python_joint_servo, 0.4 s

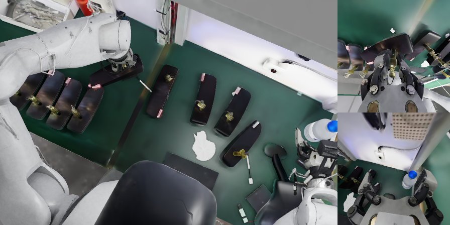R joints -86 -76 121 -128 -50 -26 60, 458 -347 270, 94 24 -25, 25 -97 -1, 120. L joints 138 52 -122 -94 -70 39 -41, 434 270 158, 1 -3 -100, 36 -93 3, 15. Camera 187 2 1227, 15 7 -99, 41 -91 0
right.servo_j([-1.506, -1.333, 2.116, -2.227, -0.866, -0.448, 1.039])
right.gripper.move(0.120)
left.servo_j([2.401, 0.913, -2.128, -1.634, -1.219, 0.678, -0.708])
left.gripper.move(0.015)

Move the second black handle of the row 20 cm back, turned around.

left.servo_j([2.495, 0.930, -2.223, -1.505, -1.474, 0.874, -0.534])
left.gripper.move(0.000)
